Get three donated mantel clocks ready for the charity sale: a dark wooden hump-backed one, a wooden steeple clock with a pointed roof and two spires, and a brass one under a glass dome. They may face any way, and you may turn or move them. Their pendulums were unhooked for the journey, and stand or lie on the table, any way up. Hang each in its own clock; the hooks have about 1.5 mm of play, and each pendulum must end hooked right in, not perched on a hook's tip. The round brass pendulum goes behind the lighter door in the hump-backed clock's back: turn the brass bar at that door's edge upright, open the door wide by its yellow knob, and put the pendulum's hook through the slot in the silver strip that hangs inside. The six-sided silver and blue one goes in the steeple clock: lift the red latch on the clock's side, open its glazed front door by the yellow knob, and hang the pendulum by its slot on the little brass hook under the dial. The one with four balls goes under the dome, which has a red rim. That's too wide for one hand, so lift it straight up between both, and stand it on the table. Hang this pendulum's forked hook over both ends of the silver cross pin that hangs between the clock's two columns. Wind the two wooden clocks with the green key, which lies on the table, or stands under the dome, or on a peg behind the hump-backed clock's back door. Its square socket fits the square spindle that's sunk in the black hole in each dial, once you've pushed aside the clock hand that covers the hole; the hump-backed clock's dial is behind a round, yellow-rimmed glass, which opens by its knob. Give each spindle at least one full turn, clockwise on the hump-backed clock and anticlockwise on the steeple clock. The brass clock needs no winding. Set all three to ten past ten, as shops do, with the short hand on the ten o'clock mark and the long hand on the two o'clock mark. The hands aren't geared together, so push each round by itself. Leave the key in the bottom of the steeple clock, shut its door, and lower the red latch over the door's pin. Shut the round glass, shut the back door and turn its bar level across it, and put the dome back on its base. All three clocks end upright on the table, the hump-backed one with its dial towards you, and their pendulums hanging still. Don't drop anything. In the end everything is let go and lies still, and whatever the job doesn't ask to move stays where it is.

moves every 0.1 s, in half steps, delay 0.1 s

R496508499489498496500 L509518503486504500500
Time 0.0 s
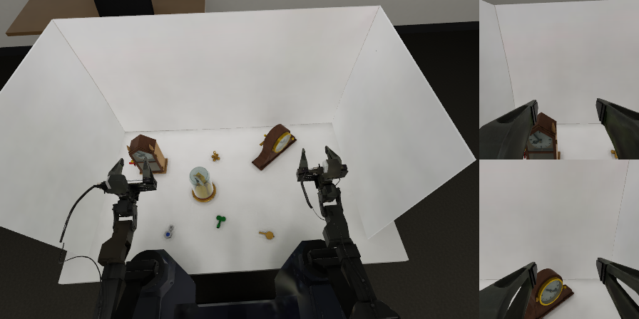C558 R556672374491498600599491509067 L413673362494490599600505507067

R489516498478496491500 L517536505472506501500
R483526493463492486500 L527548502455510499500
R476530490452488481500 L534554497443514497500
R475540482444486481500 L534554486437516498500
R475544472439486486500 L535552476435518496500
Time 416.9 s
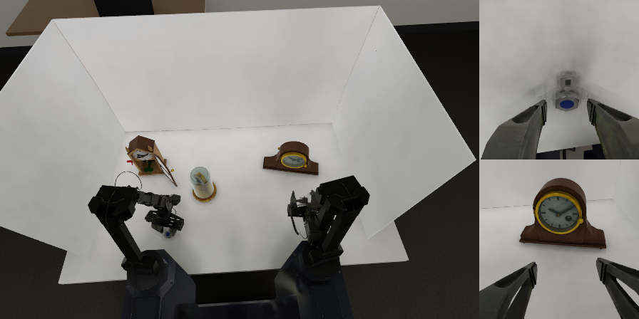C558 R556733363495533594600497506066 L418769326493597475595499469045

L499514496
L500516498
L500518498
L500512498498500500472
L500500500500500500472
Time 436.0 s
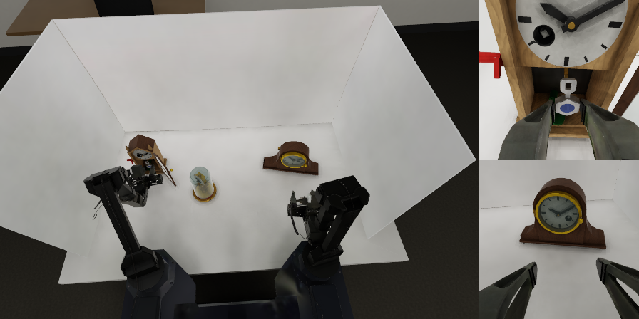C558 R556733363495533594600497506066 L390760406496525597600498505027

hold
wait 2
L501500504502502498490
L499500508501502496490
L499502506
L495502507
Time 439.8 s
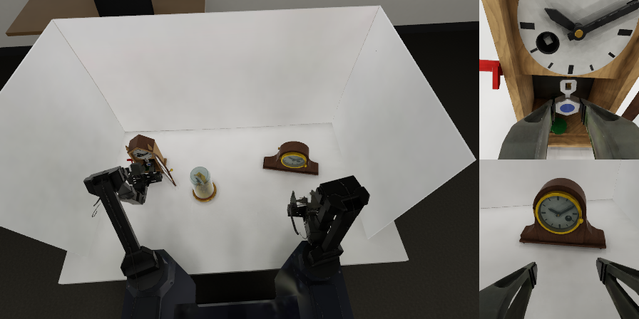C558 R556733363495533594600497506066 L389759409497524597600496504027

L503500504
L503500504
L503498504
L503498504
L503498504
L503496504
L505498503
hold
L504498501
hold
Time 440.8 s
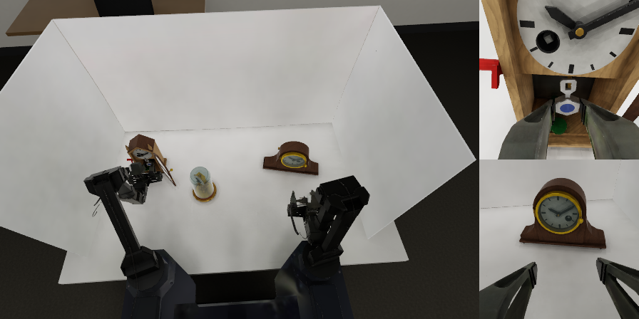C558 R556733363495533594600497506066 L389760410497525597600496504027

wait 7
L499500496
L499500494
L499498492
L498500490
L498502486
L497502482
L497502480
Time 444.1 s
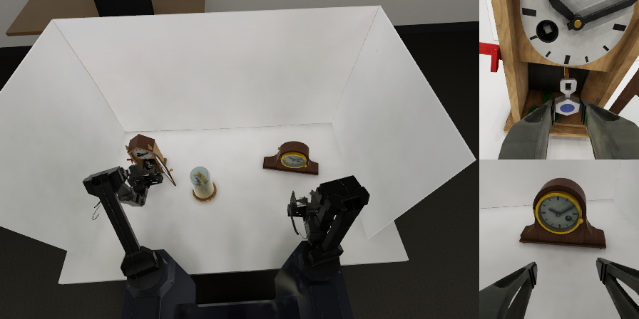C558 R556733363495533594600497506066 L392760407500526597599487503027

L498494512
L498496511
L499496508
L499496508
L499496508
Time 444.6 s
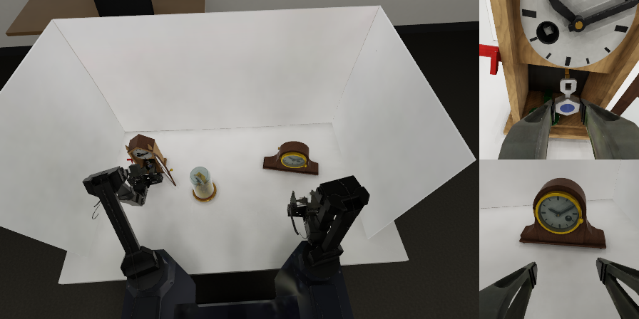C558 R556733363495533594600497506066 L391760407500526597599487503027

L499498506
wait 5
L502502500
L504502497
L504500499
L504502499
hold
L500500502
L501500504
L501502504
L503500504
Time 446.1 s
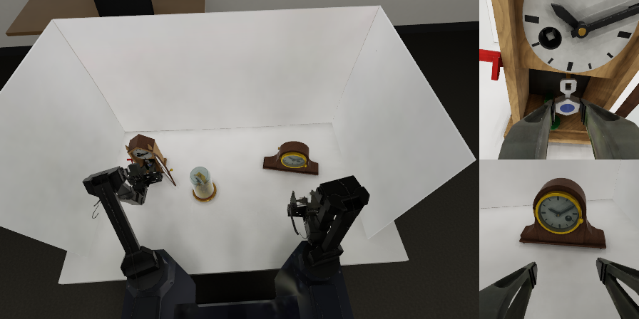C558 R556733363495533594600497506066 L391759409500525597599487504027

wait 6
L500502502
hold
L501502504
L498502502
L500504502
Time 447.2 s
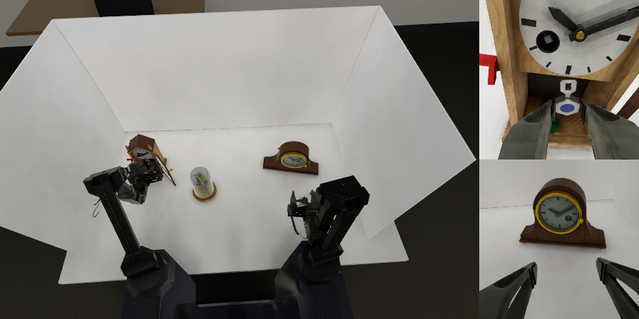C558 R556733363495533594600497506066 L391759410500525597599487504027

L500504502
L502504502
L502506502
L501504504
L503504504
L501504504
L503502504
L503502504
hold
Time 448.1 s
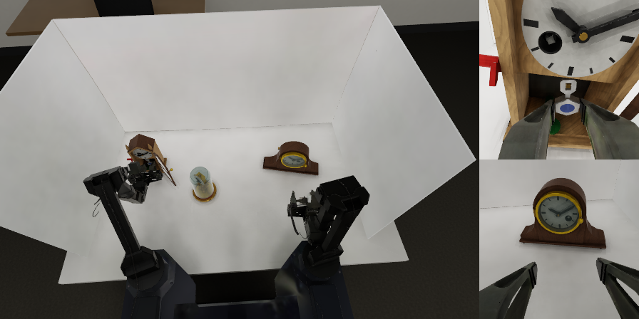C558 R556733363495533594600497506066 L391759410499525597599487504027

L502502502
L502504502
hold
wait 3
L495500497
L495500497
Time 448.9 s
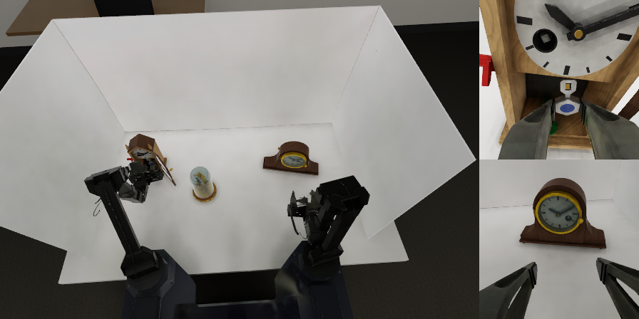C558 R556733363495533594600497506066 L392759411500525597599487503027

hold
hold
hold
L497500496
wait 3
L498498502502500498490
L499498506501500494490
L499500506501500492490
L499500508501500494490
L499500508
L497500509
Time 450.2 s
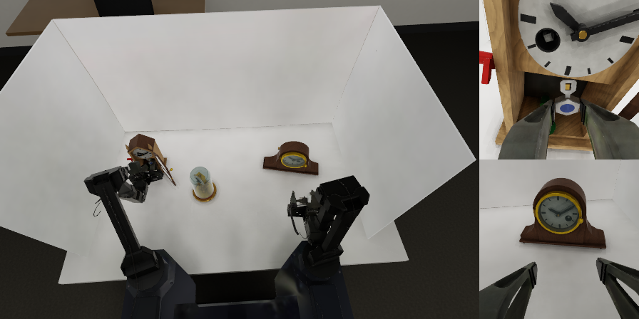C558 R556733363495533594600497506066 L392759411501525597598483503027

L497504507
L497508505
L495510505500500510490
L491506506501500516490
L488506504500500522490
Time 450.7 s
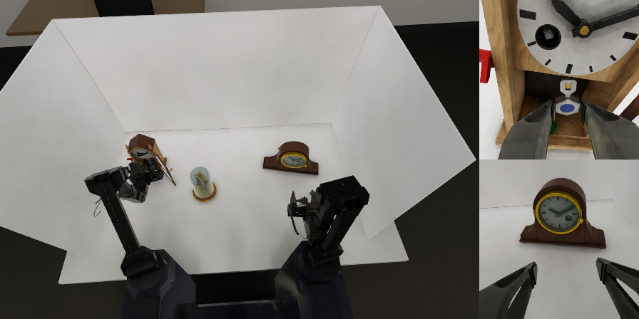C558 R556733363495533594600497506066 L392760411501525597599485503027

L487506504500500522490
L485506505500500522490
L487508504499498520490
L490508504498498514490
L494506503499500506490
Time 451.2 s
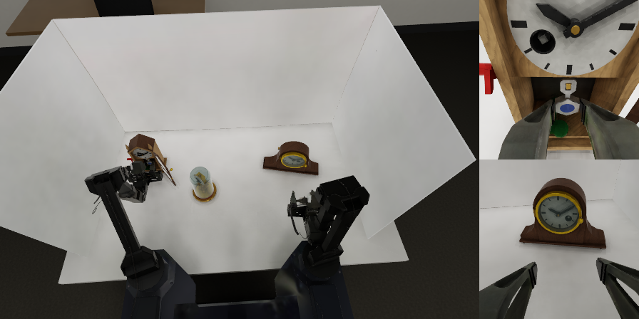C558 R556733363495533594600497506066 L389761411497525597600501503027

L498506502
L500506502
L498506502498500500514
L498506502498500500513
L498504502500500500509
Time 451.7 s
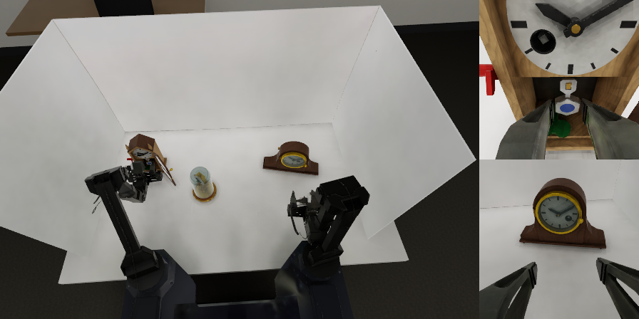C558 R556733363495533594600497506066 L388761412497525597600502503034

hold
hold
hold
L500498486
L500500474
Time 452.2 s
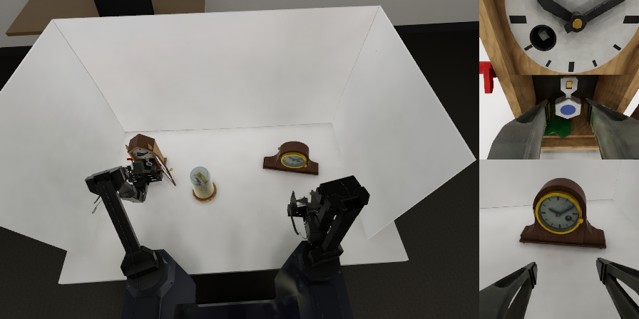C558 R556733363495533594600497506066 L388761412497525597600502503039

L499500468
L502500477
L503498479
L505496479
L505496479
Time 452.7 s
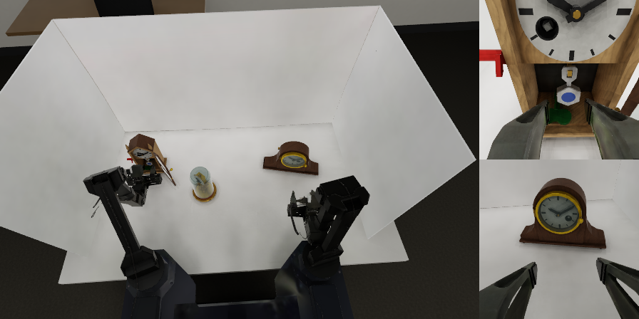C558 R556733363495533594600497506066 L388762407497525597600502503039

L503494479
L503492479
L501490482
L500492488
L503488493
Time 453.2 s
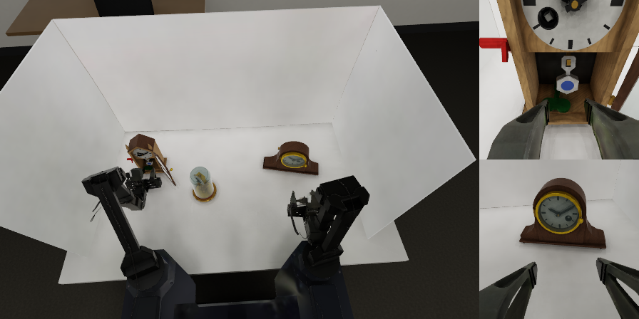C558 R556733363495533594600497506066 L388763404497525597600502503039

L503490495
L504490497
L502490498
L502488498
L502492498
L502494500
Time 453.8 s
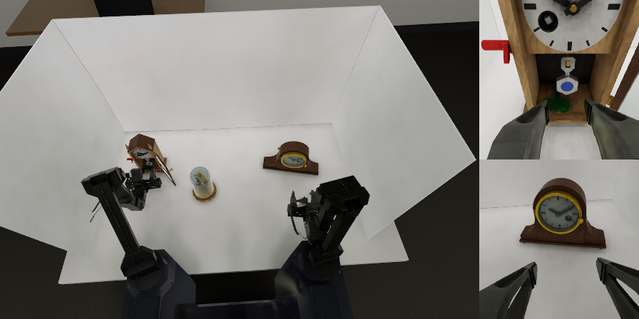C558 R556733363495533594600497506066 L388762403497525597600502503039

hold
hold
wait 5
L500498512
L502496524
L502494526502502502500
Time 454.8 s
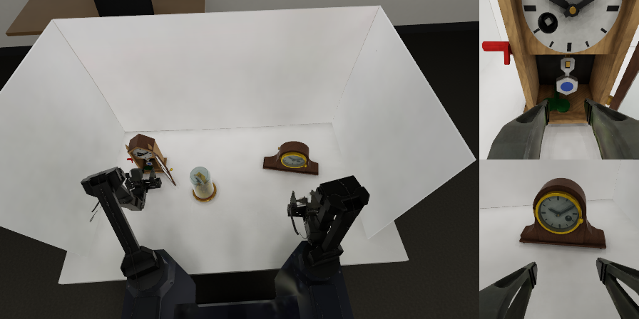C558 R556733363495533594600497506066 L388762403496526597600503503039

L504492528
L504492526
L504494526
L506496523
L506498523
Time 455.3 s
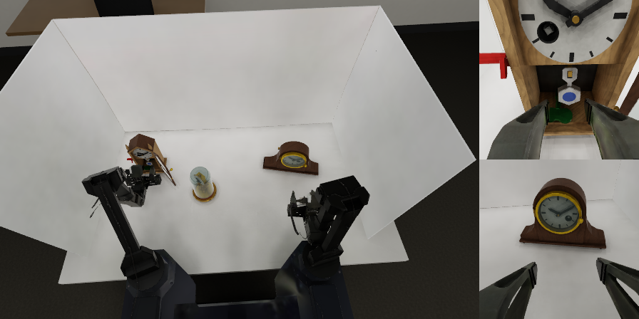C558 R556733363495533594600497506066 L388761407497525597600504503039

L504500524
L503502520
L505504515
L504506510
L505508507
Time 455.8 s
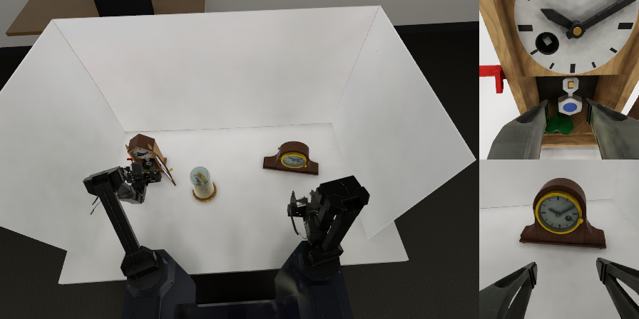C558 R556733363495533594600497506066 L388760410496524597600504503039

L507508505
L507508505
L505508505
L505508503
L502506502
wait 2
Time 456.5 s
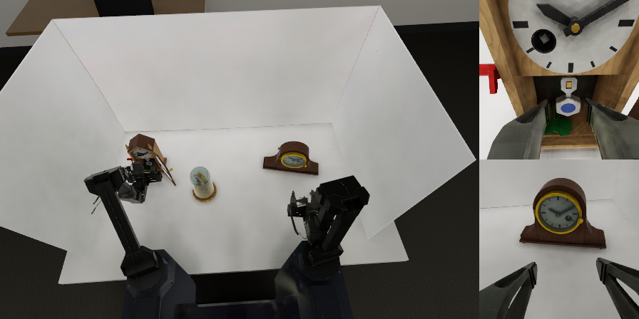C558 R556733363495533594600497506066 L388761411497524597600503502039

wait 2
L500500500502500500480
L500500500502500500480
L500500500502500500488
L500500500500500500492
L500500500500500500492
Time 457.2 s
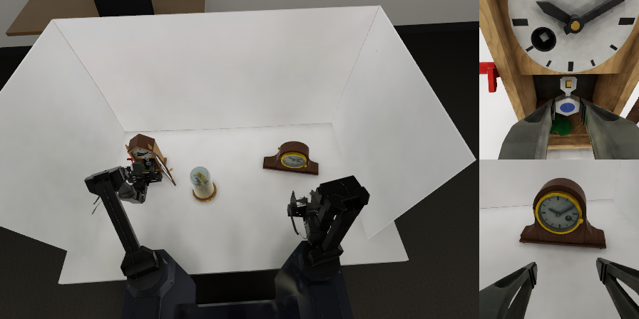C558 R556733363495533594600497506066 L388761411497524597600503502027

L500498500500500500492
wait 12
L500498502
hold
L501496504
L501498504
L499496506
L501498506
L501496506
L501496508
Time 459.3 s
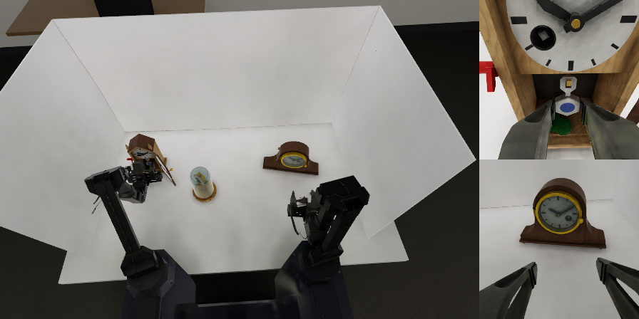C558 R556733363495533594600497506066 L388761411497525597600503502027

L497494507
L499496506
L499494506
L499496504
L498498502
L500496502
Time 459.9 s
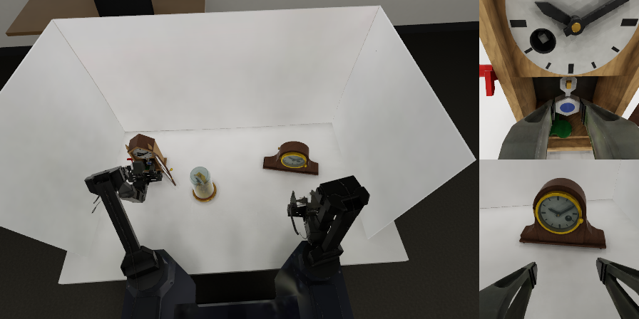C558 R556733363495533594600497506066 L388761412497524597600503502027

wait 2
L500500502
hold
L500504502
L500506502
L498506502
L502508500
L502510498
L502510500
L504510497
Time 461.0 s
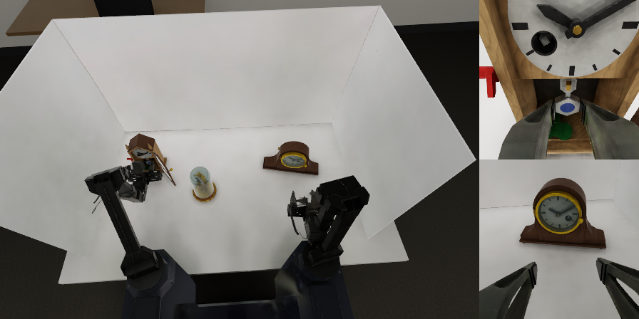C558 R556733363495533594600497506066 L388761412497523597600503502027

L502510498
L502508498
L502508498
L502506498
L500504498
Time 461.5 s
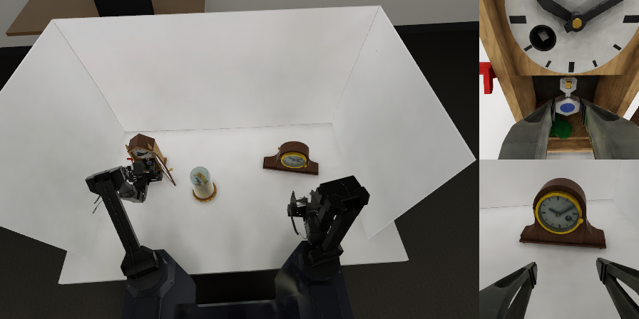C558 R556733363495533594600497506066 L388762412497524597600503502027

L500504498
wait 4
L498502498
hold
hold
L500500500500500500514
L500500500500500500513
L500500500500500500509
hold
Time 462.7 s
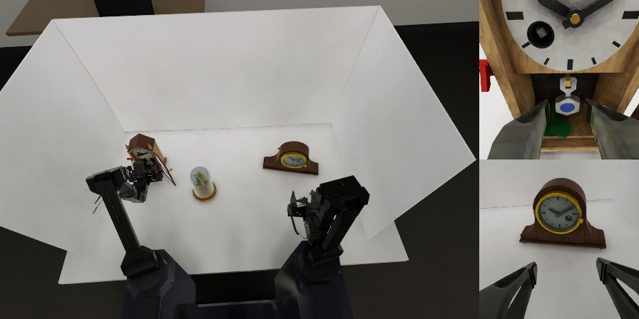C558 R556733363495533594600497506067 L389762412497524597600503502039

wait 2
L498500486
L500500476
L499500468
L496500474
L490496477
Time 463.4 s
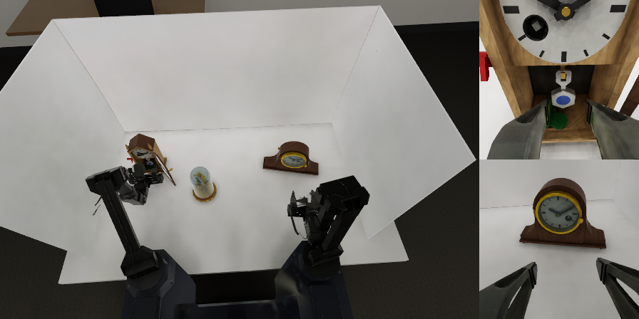C558 R556733363495533594600497506067 L390763410498524597600503501039

L491496479
L492494477
L493492479
L493492479
L491490481
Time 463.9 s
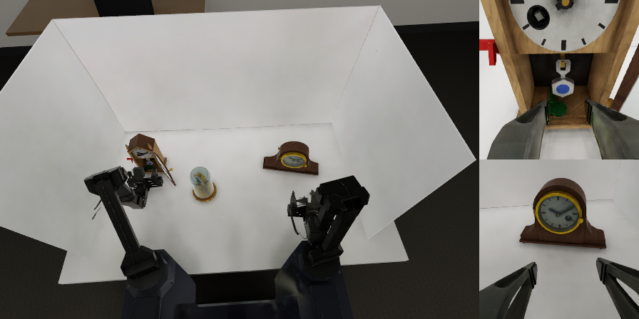C558 R556733363495533594600497506067 L390763406498525597600503501039

L493490485
L492488491
L493488495
L491488497
L491488497
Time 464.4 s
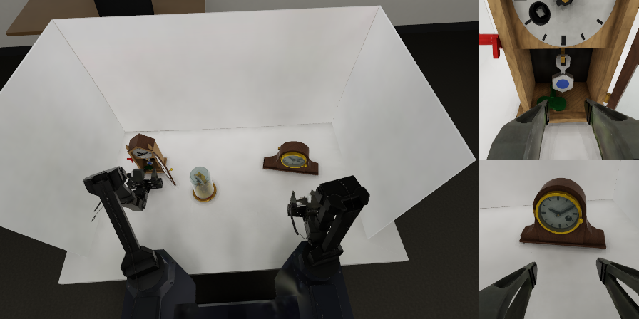C558 R556733363495533594600497506067 L390763404498525597600503501039

L491490497
L498494498
hold
hold
hold
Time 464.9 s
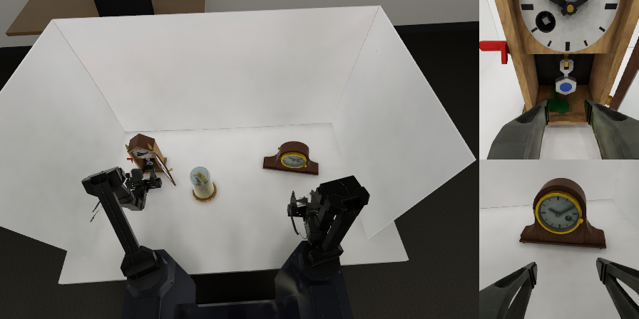C558 R556733363495533594600497506067 L389762404497524597600503502039

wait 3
L502494473500502500473
L502488447500502500474
L514456437500506490472
L531428440501512480485
L552404449495520470500
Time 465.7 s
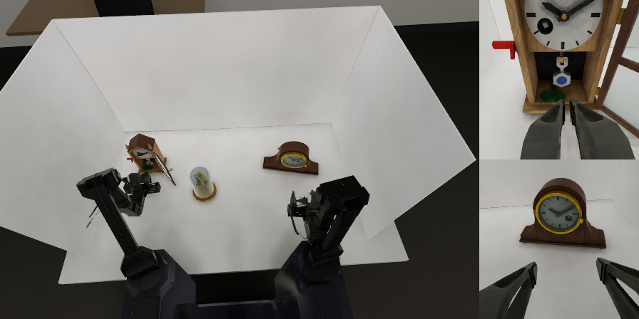C558 R556733363495533594600497506067 L390757396501524597600500499002

L563400453489522467500
L560408456481518473500
L554420457478512477500
L534424472474494480500
L518426489473480482500
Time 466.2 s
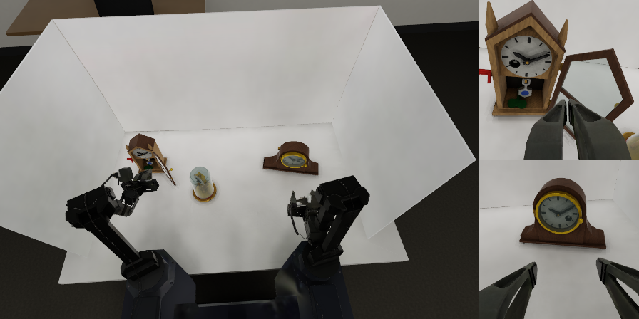C558 R556733363495533594600497506067 L402734386516531594597477491000

L508422515476466480500
L498420535480456475500
L499420555482450466500
L506424564483450460500
L529440566478452455500
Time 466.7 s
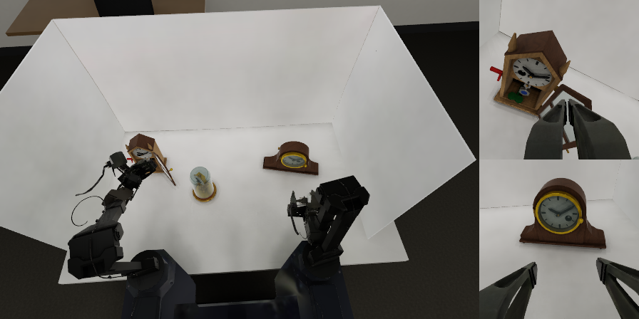C558 R556733363495533594600497506067 L403716390496544589587457525000

L545452566474456454500
L572474559466462453500
L592496556459464448500
L609520545450468451500
L616530538445472458500
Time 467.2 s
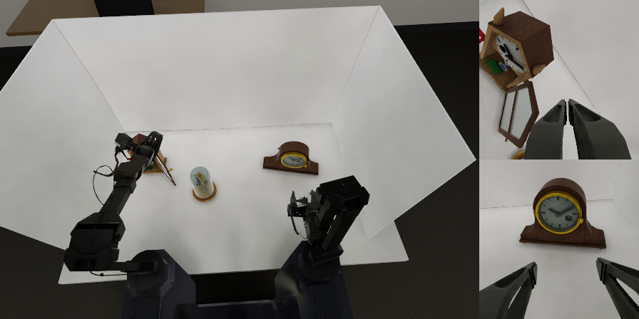C558 R556733363495533594600497506067 L416708401488567574553442561000

L610546527438474469500
L604558520434476478500
L579570510432472493500
L558576505432472503500
L520582501436468518500
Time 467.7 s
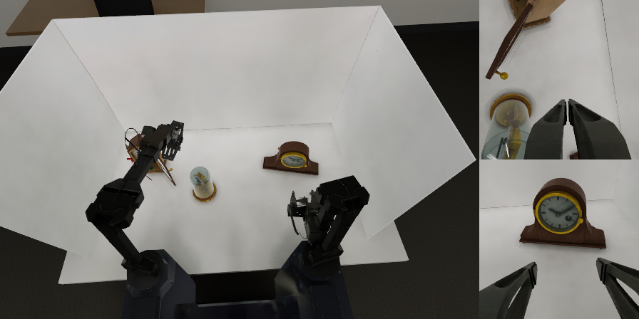C558 R556733363495533594600497506067 L436718405490594532527471592000

L498582498439466526500
L467578497447464537500
L445572497452462544500
L428562495461464549500
L420558493468466550500
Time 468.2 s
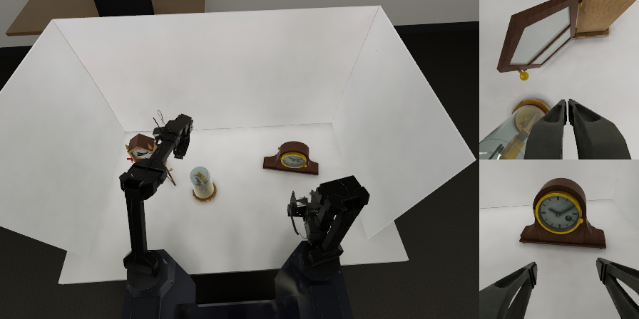C558 R556733363495533594600497506067 L431736403467593486501515599000

L427558490481476535500
L439560486491486520500
L462538490497494509500
L481522495497496505500
L492510499
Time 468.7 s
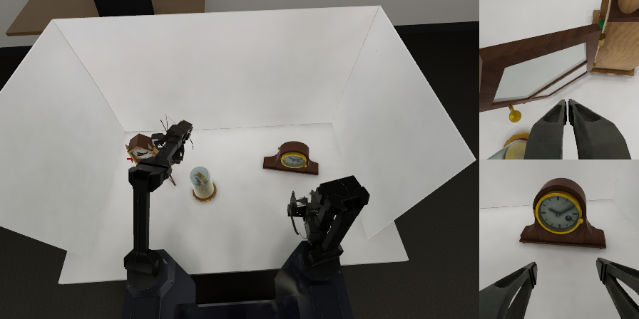C558 R556733363495533594600497506067 L420746401453584471486525596000

L496508499
L496504501
L496504501
L496502503
hold
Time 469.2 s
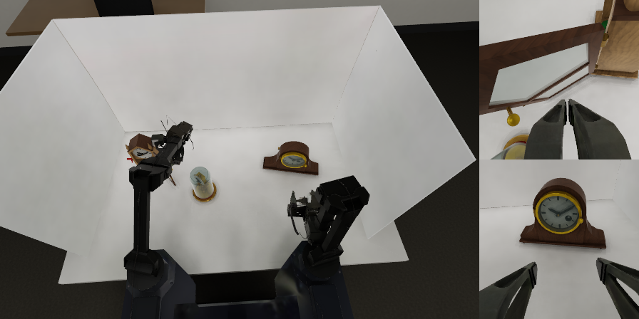C558 R556733363495533594600497506067 L419748400453583470485527595000

L498498502
L481498485501506504500
L462498466501514506500
L458494464502526510500
L463488472504536512500
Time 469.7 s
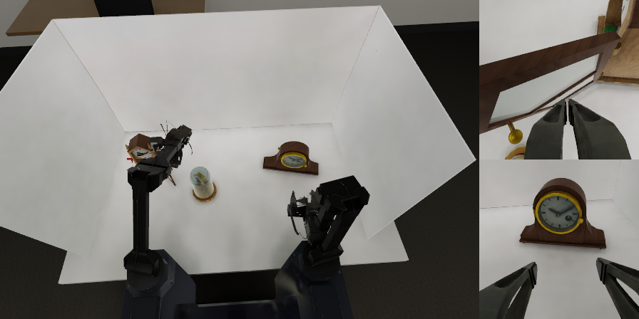C558 R556733363495533594600497506067 L415749397448581471489527596000

L468488477504544513500
L475488482505546515500
L475490486507548515500
L476490490508548515500
L474492492508550513500
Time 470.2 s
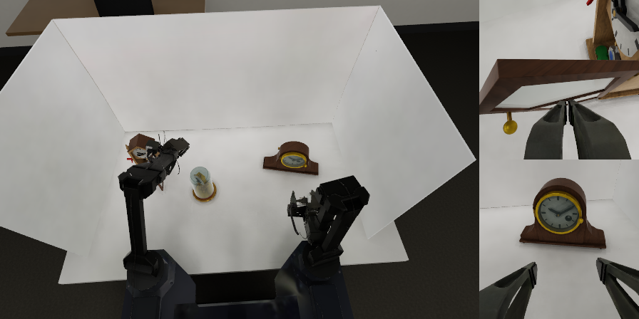C558 R556733363495533594600497506067 L406749392434575491514523596000

L473492496510548513500
L474494500510548513500
L472492503512546512500
L471494507514546510500
L467496507514546510500
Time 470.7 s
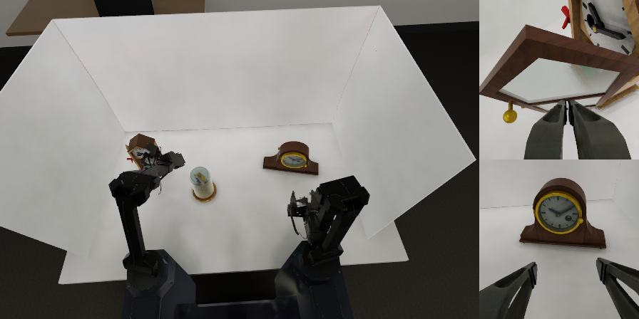C558 R556733363495533594600497506067 L400749392429568522545519587000

L467496511513546508500
L472496513513546508500
L476498514513546506500
L480498513513544506500
L487500508507530503500
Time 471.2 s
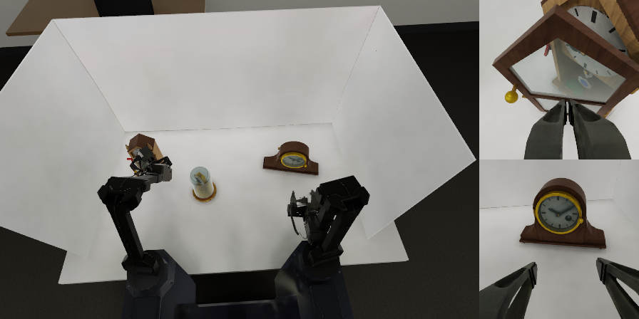C558 R556733363495533594600497506067 L393748396438559552570511570000

L493500507505528503500
L495500507506526501500
L491500506506528501500
L493500507506528501500
L493500507506526501500
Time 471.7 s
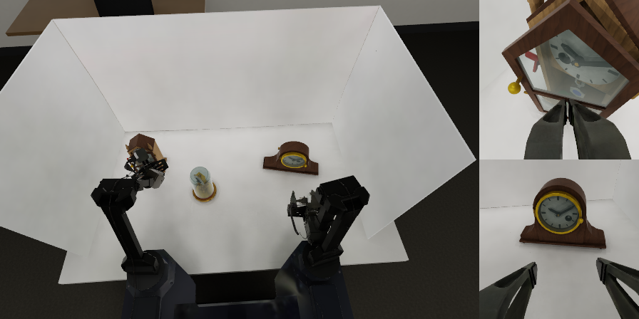C558 R556733363495533594600497506067 L390748400450554568583507556000

L495502509507526503500
L498504500502518502500
L499508494498508502500
L502512489
L504510489
